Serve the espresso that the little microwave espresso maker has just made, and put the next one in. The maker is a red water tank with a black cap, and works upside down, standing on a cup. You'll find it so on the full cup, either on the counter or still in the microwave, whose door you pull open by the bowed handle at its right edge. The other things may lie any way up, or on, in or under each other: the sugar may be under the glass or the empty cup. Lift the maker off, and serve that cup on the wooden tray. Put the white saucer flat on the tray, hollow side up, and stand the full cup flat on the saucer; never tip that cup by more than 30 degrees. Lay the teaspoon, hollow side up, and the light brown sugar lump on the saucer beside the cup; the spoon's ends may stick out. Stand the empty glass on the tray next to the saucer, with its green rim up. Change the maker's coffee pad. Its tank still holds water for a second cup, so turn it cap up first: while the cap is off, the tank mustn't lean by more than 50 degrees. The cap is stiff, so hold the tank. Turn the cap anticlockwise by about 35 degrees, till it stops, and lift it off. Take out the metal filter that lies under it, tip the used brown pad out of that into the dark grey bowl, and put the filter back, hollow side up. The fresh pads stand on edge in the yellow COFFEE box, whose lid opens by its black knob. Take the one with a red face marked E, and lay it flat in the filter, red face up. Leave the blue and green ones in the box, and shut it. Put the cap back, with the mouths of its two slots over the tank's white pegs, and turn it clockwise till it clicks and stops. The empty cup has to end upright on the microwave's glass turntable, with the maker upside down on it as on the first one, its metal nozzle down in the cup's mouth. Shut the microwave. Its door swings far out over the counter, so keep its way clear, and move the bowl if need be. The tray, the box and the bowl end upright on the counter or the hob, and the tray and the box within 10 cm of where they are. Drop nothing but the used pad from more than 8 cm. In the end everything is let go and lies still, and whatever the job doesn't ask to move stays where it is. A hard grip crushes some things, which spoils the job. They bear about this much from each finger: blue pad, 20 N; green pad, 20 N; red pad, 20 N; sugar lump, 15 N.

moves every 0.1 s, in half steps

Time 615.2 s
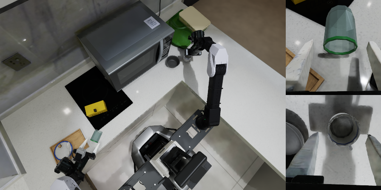C569 R582713415498594535600501503068 L418719261533535587593499465074

L503502505
hold
hold
hold
L504504511
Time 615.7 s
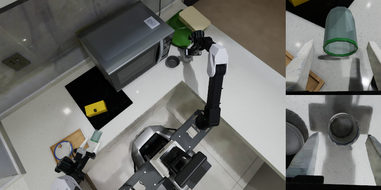C569 R582713415498594535600501503068 L418719262534534588593500464074

L506508521
L510512525
L510512522
L508510518
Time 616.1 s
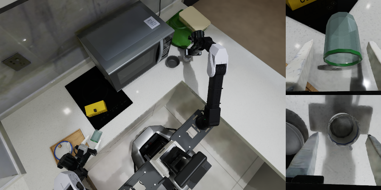C569 R582713415498594535600501503068 L420720266535533588593500463074

L507508514
L505508512
L505508512
L505508512
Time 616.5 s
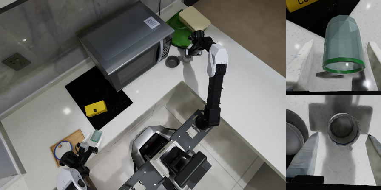C569 R582713415498594535600501503068 L421721269535533588593500463074

L506508511
L503506505497500500460
L501504501499500499460
L499500499500500500460
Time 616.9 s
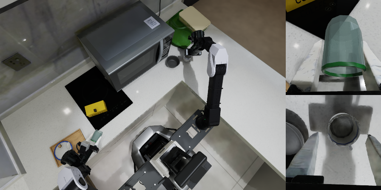C569 R582713415498594535600501503068 L422722270535534587593499463050

L499500499500500500460
L497500500500498500460
L497500500500498500460
hold
